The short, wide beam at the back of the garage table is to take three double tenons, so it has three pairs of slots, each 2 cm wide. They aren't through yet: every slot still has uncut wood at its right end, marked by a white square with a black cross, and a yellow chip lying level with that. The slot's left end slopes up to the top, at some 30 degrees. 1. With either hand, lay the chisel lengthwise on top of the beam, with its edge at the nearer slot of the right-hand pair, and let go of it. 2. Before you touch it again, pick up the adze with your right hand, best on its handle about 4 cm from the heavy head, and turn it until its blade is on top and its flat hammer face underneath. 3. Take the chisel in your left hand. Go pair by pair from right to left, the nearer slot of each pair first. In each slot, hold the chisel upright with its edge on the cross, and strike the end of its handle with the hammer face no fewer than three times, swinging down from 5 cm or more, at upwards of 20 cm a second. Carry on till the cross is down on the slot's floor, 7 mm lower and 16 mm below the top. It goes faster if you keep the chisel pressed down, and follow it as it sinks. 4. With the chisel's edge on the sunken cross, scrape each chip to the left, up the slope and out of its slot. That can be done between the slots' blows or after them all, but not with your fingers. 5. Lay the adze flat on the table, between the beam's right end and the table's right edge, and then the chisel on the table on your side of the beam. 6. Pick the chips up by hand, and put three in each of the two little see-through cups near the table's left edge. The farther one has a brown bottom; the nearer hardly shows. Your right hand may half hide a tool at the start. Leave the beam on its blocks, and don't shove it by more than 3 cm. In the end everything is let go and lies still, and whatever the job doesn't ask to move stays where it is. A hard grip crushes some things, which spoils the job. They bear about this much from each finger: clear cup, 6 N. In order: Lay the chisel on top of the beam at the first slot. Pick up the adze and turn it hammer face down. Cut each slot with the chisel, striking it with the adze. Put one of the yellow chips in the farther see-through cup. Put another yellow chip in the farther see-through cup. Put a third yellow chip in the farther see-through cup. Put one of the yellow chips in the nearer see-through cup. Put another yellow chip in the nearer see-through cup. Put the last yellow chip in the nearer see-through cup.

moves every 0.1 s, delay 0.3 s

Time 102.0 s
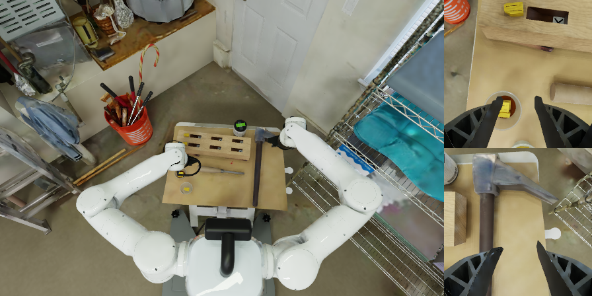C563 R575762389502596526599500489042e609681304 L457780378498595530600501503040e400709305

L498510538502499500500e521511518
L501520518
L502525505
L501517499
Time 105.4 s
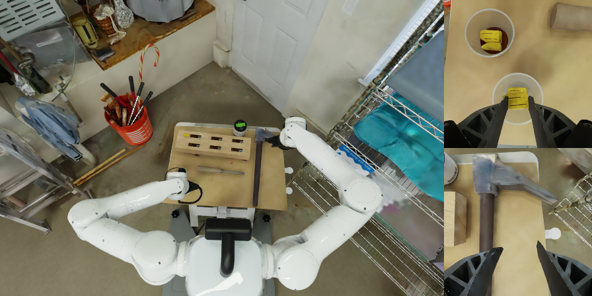C563 R575762389502596526599500489042e609681304 L460795347500596527600500500026e393712292

hold
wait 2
L501500500500500500515
L500500500500500500515
L500500500500500500512
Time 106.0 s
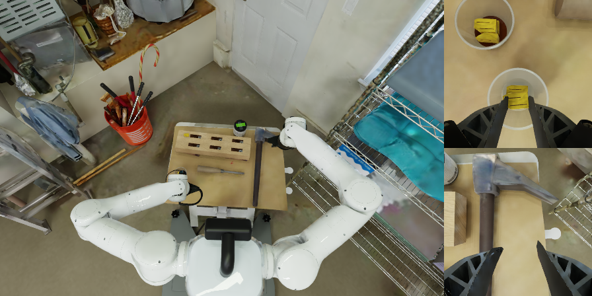C563 R575762389502596526599500489042e609681304 L460799346500597526600500500026e393714292

hold
hold
hold
hold
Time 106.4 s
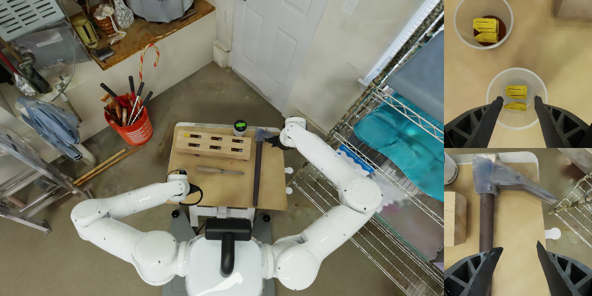C563 R575762389502596526599500489042e609681304 L460799346500597526600500500040e393714292

L500482500
L500465500
L499453521503501500500
L497451538504501500500
L496468558504500499500
